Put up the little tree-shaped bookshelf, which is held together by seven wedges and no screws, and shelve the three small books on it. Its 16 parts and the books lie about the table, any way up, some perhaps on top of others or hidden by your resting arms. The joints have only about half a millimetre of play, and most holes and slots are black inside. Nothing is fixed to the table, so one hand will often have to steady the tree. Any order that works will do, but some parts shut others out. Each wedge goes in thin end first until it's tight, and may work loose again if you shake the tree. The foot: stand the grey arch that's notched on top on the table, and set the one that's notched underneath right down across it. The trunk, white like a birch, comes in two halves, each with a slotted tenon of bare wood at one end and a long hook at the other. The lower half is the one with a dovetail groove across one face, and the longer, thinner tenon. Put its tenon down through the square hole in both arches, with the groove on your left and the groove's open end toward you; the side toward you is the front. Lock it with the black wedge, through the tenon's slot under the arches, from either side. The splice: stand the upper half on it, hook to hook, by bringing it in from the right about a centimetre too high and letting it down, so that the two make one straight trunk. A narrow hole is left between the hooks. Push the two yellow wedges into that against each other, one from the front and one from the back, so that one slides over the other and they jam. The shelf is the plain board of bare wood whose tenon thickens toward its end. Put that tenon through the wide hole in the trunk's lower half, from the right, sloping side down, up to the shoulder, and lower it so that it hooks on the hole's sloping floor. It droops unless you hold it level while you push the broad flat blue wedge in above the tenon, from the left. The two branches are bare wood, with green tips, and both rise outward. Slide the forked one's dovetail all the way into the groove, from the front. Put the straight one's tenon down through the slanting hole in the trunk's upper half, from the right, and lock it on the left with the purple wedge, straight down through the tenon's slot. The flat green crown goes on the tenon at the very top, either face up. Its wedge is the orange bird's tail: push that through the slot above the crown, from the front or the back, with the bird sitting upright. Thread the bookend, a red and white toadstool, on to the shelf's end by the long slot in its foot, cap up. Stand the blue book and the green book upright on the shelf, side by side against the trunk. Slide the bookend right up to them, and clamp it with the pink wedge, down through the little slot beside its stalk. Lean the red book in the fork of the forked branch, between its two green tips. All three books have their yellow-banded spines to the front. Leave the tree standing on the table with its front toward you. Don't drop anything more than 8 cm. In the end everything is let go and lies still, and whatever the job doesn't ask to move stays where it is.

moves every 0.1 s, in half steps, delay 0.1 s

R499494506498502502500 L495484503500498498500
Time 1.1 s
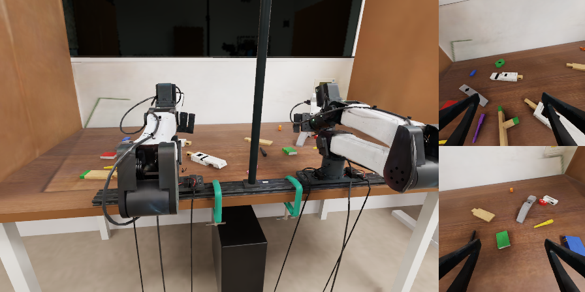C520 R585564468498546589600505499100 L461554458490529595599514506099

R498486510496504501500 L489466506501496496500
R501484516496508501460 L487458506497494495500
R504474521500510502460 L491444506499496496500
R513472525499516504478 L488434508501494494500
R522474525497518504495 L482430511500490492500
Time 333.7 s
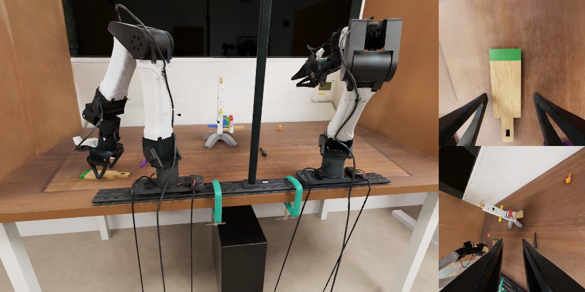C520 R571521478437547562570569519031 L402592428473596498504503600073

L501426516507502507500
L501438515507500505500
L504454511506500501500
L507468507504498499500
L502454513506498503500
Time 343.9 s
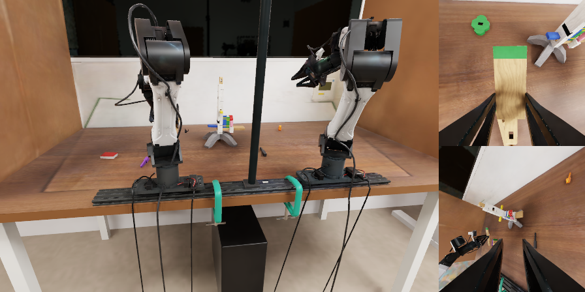C520 R571521478437547562570569519032 L457564471513576564599491492043

L577426544530554514490
L580430540528554512490
L582430538528554512490
L585428537529554510490
L587426535529554508490
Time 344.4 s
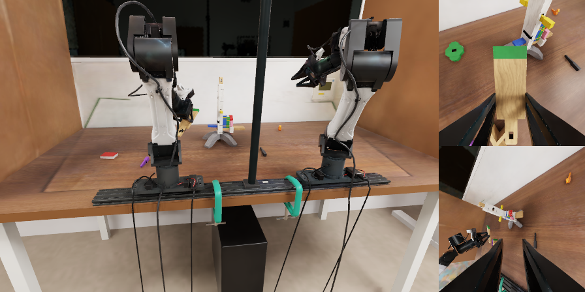C520 R571521478437547562570569519032 L472558476529572564591499460043

L589426534529554508490
L592426532529554506490
L594424531529554506490
L594424529530554504490
L570436520526540503490
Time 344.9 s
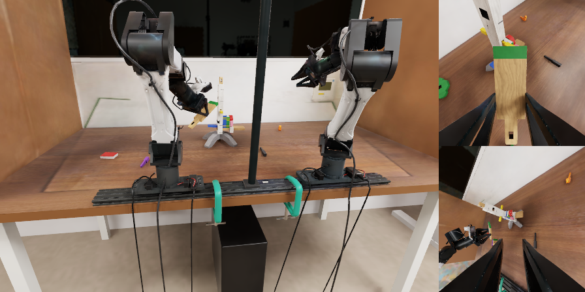C520 R571521478437547562570569519032 L488552481545568558574508433043

L570438516524538501490
L580436518524542501490
L568438517523536498490
L573438514523538498490
L581436514523542498490
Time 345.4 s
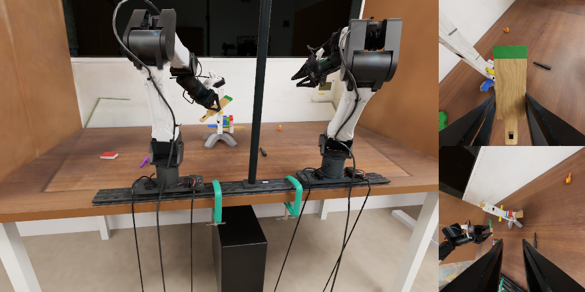C520 R571521478437547562570569519032 L501547484557565551555516418044

L575438513521536496490
L577438513523538496490
L585438513523540496490
L579440511522538494490
L582442510522538494490
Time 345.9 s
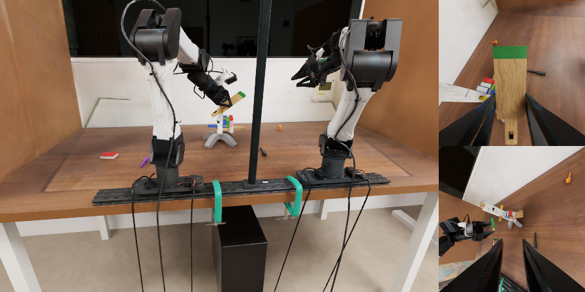C520 R571521478437547562570569519032 L513544487565563542537522410044

L588440509522540494490
L584442508522538492490
L586444507522538492490
L591444505520540490490
L587446505520538490490
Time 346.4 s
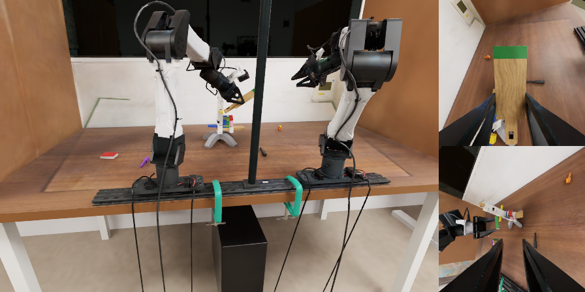C520 R571521478437547562570569519032 L527541490573560532518528406044

L589450501520538490490
L593450502520540490490
L594452500521538488490
R491512506500498500508 L588456499519536487490
R482520511498498500508 L578458497517532487490
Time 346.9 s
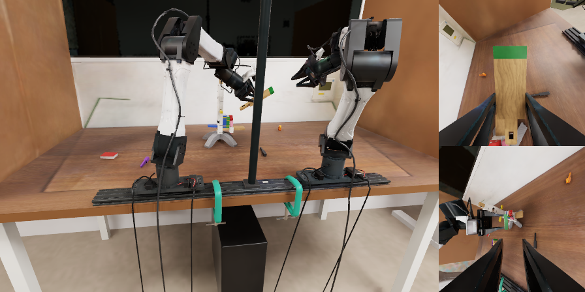C520 R571521478437546562570569519034 L543540492580557520499534406044

R479530514 L570456495517530487490
R478538510491500502500 L561458491515526487490
R482536509489502502500 L553458492512524488490
R487532506489502502500 L544456492511520488490
R488526508492502500500 L534456490511516488490
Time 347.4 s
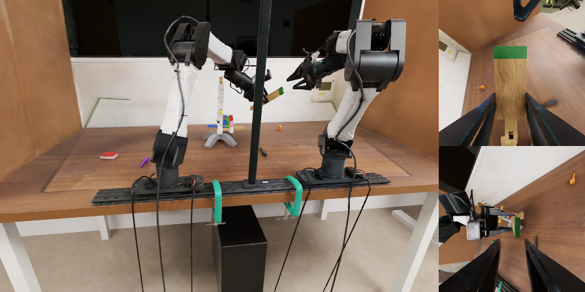C520 R568523481436546562569569521039 L553540494583555511487538408044

R488520512 L527456489510512490490
R485518513496502499500 L523456488508510489490
R485516513 L520456490508510489490
R486518511498502502500 L520458490508510491490
R490520508 L520458490508508491490
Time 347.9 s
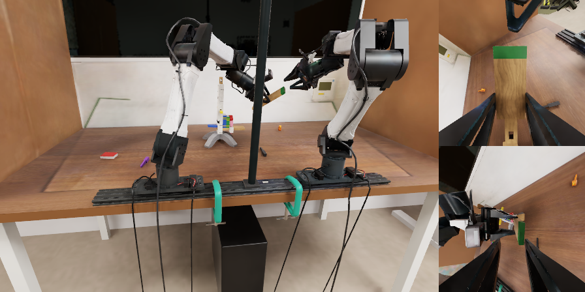C520 R566523484437545563570568521039 L555540494584554510485539409044

R493522503494502501500 L516466489505508493490
R494520501494500501500 L508480491503504494490
R494518501 L503484496
R494518501 L500488498
R494516499 L500490500
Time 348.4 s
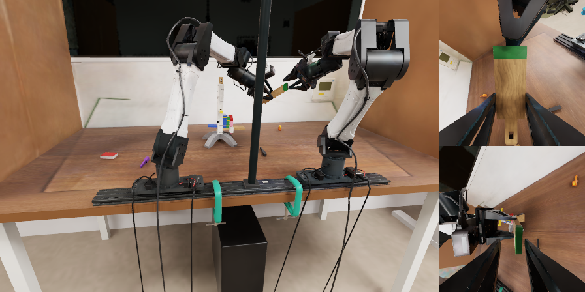C520 R565524485437545563569569520039 L557536492586551508483541410044

R496514499 L498490500
R498508500 L498490500
R498504500 L498492500
L498492500
L498492500
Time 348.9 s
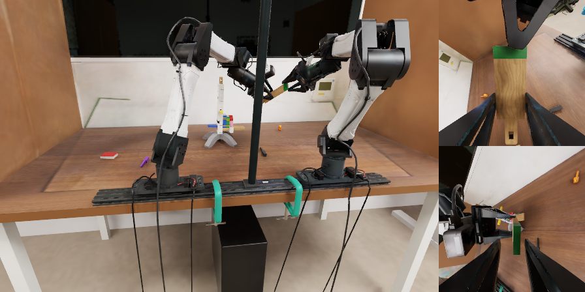C520 R565526484436546562569569519039 L557536492586551508483542411044

L498494500
L498496500
hold
hold
hold
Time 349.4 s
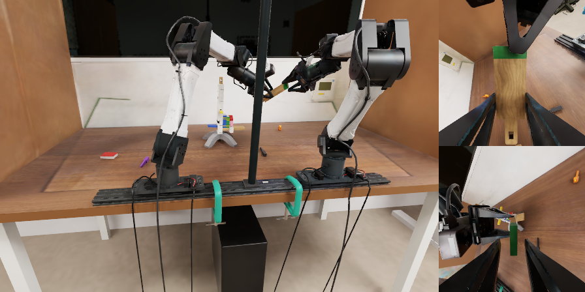C520 R565526484437546562569569519039 L557535492586550508484543411044

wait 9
R487510514500498500500
R477518524498496502500
R477524522494496501500
R482528519491500502500
R484520519
R486518518
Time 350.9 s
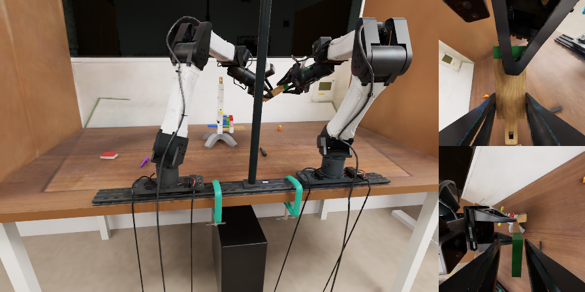C520 R560528488434545560568569523039 L557535492586550508484543411044

R491518513494504501500
R494516511494504499500
R493514513
R493514515
R496514511
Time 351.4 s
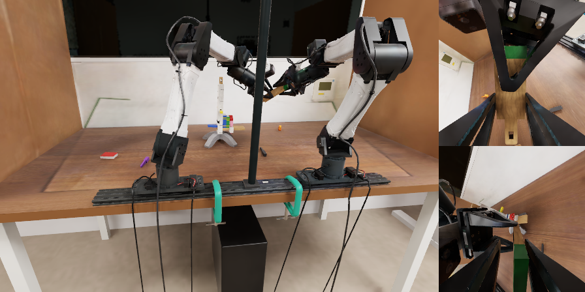C520 R557530491434546560568570522039 L557535492586550508484543411044

R498514510
R496512509
R498510508
R499510504
R501508504
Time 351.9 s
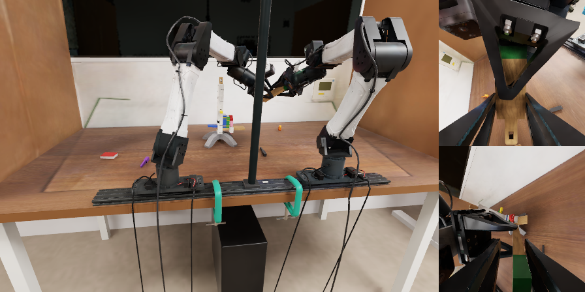C520 R556531492434546560568570522039 L557535492586550508484542411044

R501506504
R501506504
R502506502
R502504502
hold
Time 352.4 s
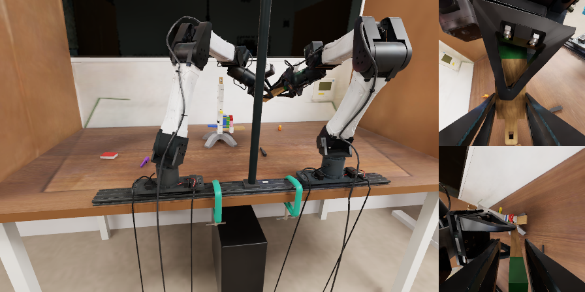C520 R556532492435547560569570520039 L557535492586550508484542411044

hold
R502500500500500500461
R500500500500500500461
R500498500500500500487
R498498500502500500492
R498498500502500500492
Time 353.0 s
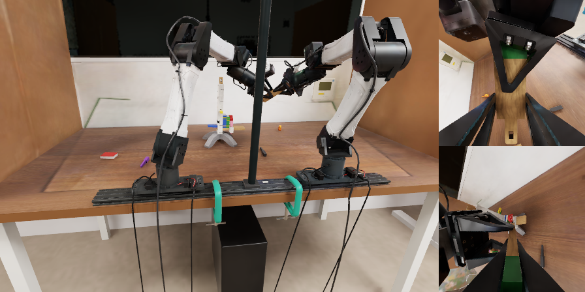C520 R556532493435547560569570520010 L557535492586550509484543411044

R498498500500500502492
hold
hold
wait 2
L502500498500500500538
L502500498498500500538
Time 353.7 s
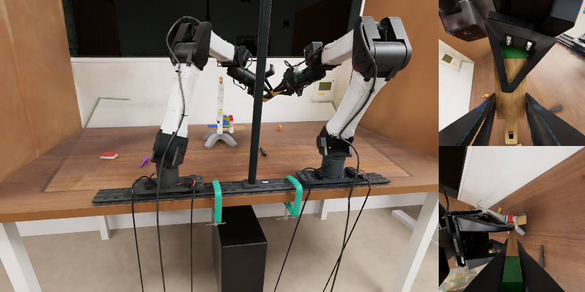C520 R556532493435547560569570520010 L557535493586551509484543411051

L502500498500500500520
hold
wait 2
R532496494503500494492 L483484503502500498500
R561492489502500488492 L464468505504496499500
R567486491505500485492 L458460506505496497500
